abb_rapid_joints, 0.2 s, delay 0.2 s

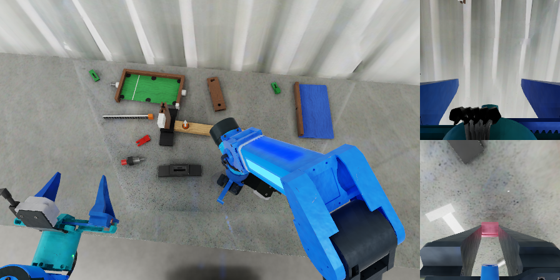R joints 31 127 72 -34 -1 149, 322 -59 33, 0 1 -100, 87 -50 -1, 23. L joints 1 4 1 -2 4 -2, 246 236 276, 99 -5 -9, 4 100 -5, 84. Camera 138 -2 750, 38 2 -92, 4 -100 0
T_ROB_R: MoveAbsJ [31.3,126.5,71.9,-34.2,-0.9,149.4], vmax, fine, tool0;
T_ROB_R: g_MoveTo 23.0;
T_ROB_L: MoveAbsJ [1.1,3.6,1.2,-2.3,3.7,-2.3], vmax, fine, tool0;
T_ROB_L: g_MoveTo 83.8;

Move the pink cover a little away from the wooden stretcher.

T_ROB_R: MoveAbsJ [31.7,127.8,71.4,-32.2,-0.2,150.3], vmax, fine, tool0;
T_ROB_R: g_MoveTo 12.8;
